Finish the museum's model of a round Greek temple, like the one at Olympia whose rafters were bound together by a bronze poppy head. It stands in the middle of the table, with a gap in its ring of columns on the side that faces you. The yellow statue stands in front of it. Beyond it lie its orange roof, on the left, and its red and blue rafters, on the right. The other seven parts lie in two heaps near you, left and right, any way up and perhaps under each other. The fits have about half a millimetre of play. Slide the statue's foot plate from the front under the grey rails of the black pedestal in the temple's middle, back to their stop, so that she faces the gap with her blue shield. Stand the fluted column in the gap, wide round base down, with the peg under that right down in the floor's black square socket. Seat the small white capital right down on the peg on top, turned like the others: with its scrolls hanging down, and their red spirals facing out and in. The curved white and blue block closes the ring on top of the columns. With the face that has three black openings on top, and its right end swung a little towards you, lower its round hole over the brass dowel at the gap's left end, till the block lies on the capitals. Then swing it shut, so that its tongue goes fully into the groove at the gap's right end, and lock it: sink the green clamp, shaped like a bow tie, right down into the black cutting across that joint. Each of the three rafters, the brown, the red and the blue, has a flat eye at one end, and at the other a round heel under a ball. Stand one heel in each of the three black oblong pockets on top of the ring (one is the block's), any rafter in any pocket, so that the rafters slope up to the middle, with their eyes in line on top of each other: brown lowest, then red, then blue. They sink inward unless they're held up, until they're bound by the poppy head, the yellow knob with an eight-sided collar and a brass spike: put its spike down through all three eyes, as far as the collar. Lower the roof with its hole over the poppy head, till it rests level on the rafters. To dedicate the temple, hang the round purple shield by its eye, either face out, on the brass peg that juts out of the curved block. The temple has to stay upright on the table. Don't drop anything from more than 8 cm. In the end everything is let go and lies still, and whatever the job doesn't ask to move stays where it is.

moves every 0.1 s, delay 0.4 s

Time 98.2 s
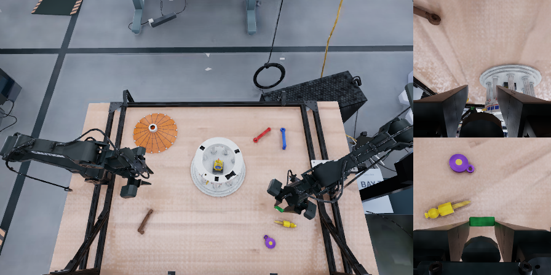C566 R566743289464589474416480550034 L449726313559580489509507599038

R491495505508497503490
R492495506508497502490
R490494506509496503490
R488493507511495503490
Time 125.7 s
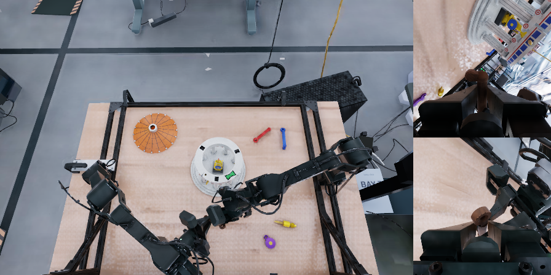C566 R506727275440572464432431476013 L503731279566535567475427563013

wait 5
L500500500501500500514
L500500500501500500510
L500500500500500500508
hold
hold
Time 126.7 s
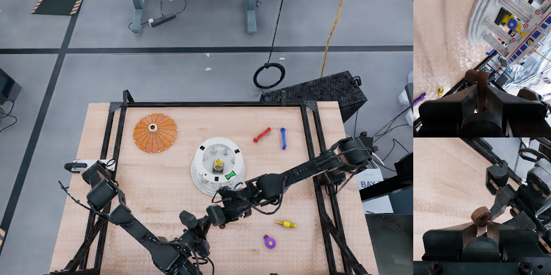C566 R506727275440572464431431476013 L503731279566535567475427563013

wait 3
R500498506502500501490 L496498496
R499495512504500502490 L492497492
R499494514506499503490 L491495490
R499493514506500503490 L491495491
R499494512505500503490 L493495492
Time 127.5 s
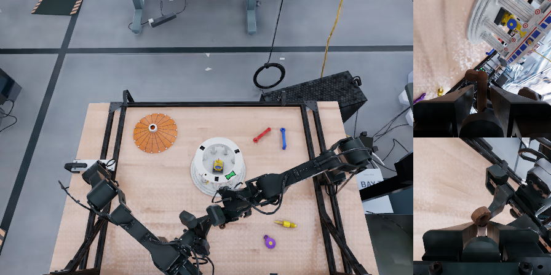C566 R507727275440572464431431476013 L503731279566535567474427563022

R499494512505500502490 L494497496499500502500
R499494512505499502490 L495498500497499504500
R499493514506500502490 L495498502496498505500
R499493514506500503490 L495496501497498504500
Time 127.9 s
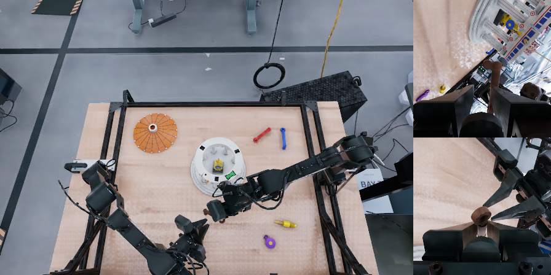C566 R506724280438572470434431471013 L499729275566535567475427563022

R499493514506500503490 L496496501497498504500
R499494513505500502490 L496497500497498504500
R499494513505500502490 L498499502497498505500
R499494514506500502490 L499499504496499505500
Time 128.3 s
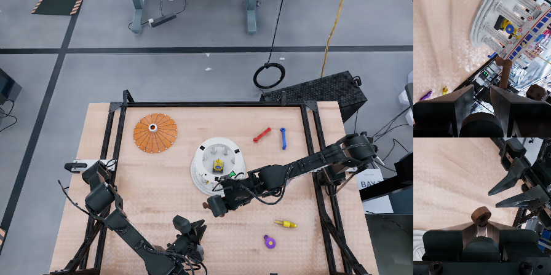C566 R506722286436573475436432465013 L497728275562541567478427565022

R499494514506499502490 L499500506496499506500
R499493514506499502490 L499499506496499506500
R499494514506500501490 L499499506496498505500
R499493514506500501490 L499499505496498505500
